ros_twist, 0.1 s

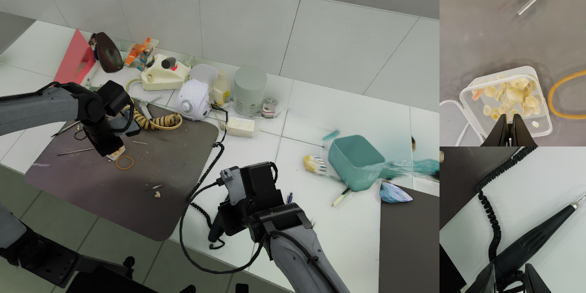R 264 -69 89, 11 51 -85, 74 -62 -27, 23. L 321 326 35, 1 18 -98, -49 -86 -16, 6. Camera 101 -119 720, 45 18 -88, 38 -93 0

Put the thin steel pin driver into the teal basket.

right_twist: {linear: {x: 0.015, y: 0.102, z: 0.001}, angular: {x: 0.20, y: -0.25, z: 0.65}}
right_gripper: {position: 0.022}
left_twist: {linear: {x: -0.001, y: 0.003, z: -0.004}, angular: {x: 0.00, y: 0.00, z: 0.00}}
left_gripper: {position: 0.002}
